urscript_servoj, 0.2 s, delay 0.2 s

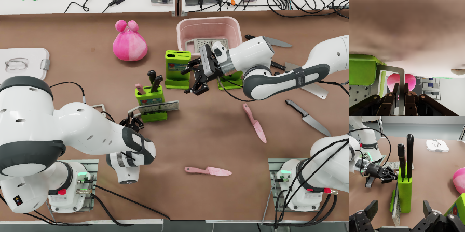R joints -37 63 80 -133 -49 169 -32, 371 -4 243, -11 82 -56, 99 13 -1, 84. L joints -59 23 -17 -155 98 105 2, 291 254 60, 93 10 -37, -11 99 -2, 10. Camera -45 29 1035, 32 1 -95, -1 -100 -1
servoj([-0.6504, 1.1059, 1.3887, -2.3170, -0.8499, 2.9514, -0.5552]) # right
rq_move(0) # right
servoj([-1.0327, 0.4003, -0.2933, -2.6997, 1.7114, 1.8288, 0.0423]) # left
rq_move(224) # left

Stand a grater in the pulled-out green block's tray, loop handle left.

servoj([-0.6047, 1.0986, 1.3583, -2.2944, -0.8550, 2.9765, -0.5456]) # right
rq_move(1) # right
servoj([-1.0330, 0.4007, -0.2925, -2.6996, 1.7115, 1.8283, 0.0419]) # left
rq_move(159) # left
